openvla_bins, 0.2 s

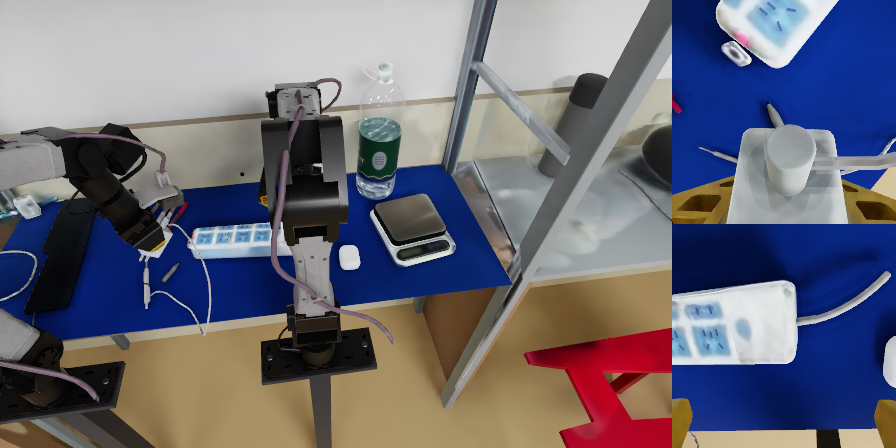R -85 -40 826, -12 68 73, 99 11 6, 93. L -363 29 785, 23 60 77, 65 49 -58, 36. Camera 708, 0 -69 -73

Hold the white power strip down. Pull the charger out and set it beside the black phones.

128 129 128 128 128 127 255 103 140 125 106 96 119 0
